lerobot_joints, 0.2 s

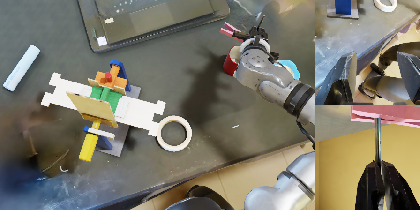R joints -81 -94 81 -7 -51 2 60, 347 -374 233, 59 -62 -51, 72 69 0, 5. L joints 49 65 45 -30 -54 23 -58, 159 199 143, 39 -74 -54, -77 -59 24, 47. Camera 96 35 979, 26 -15 -95, -49 -87 0
{"right_j1.pos": -81.4, "right_j2.pos": -93.6, "right_j3.pos": 81.1, "right_j4.pos": -7.3, "right_j5.pos": -50.6, "right_j6.pos": 2.0, "right_j7.pos": 59.7, "right_grip.pos": 6, "left_j1.pos": 48.7, "left_j2.pos": 65.2, "left_j3.pos": 45.4, "left_j4.pos": -29.5, "left_j5.pos": -54.0, "left_j6.pos": 23.3, "left_j7.pos": -58.1, "left_grip.pos": 59}

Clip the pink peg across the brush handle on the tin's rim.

{"right_j1.pos": -77.3, "right_j2.pos": -91.2, "right_j3.pos": 82.9, "right_j4.pos": -7.4, "right_j5.pos": -52.4, "right_j6.pos": 7.8, "right_j7.pos": 57.8, "right_grip.pos": 0, "left_j1.pos": 48.7, "left_j2.pos": 65.2, "left_j3.pos": 45.4, "left_j4.pos": -29.5, "left_j5.pos": -54.0, "left_j6.pos": 23.3, "left_j7.pos": -58.1, "left_grip.pos": 60}
